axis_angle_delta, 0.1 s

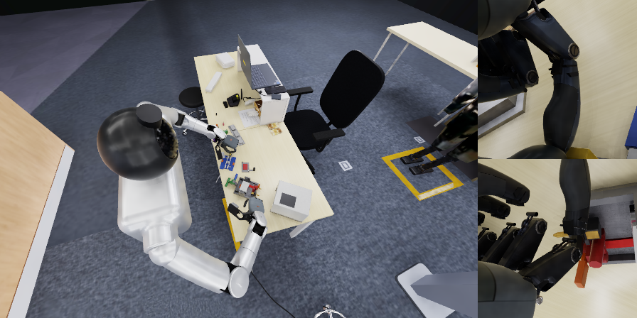R 322 -159 71, -31 13 -94, 39 92 0, 37, tips 22 90 50, 6 151 132, -22 87 78, -43 102 82, -63 120 75. L 380 274 23, 1 1 -100, -85 53 0, 0, tips 21 -62 66, 12 -118 126, -18 -101 59, -38 -117 63, -56 -130 67. Camera 177 -462 1081, 19 52 -83, 94 -34 0

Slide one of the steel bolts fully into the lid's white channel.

right position: 0.0 0.0 0.0; rotation: 0.25 0.53 0.81 0.1; gripper: 4.0; thumb: 0.0 0.0 0.0; index: 0.0 0.0 0.0
left position: -0.4 -0.5 -0.2; rotation: -0.19 0.59 -0.79 0.4
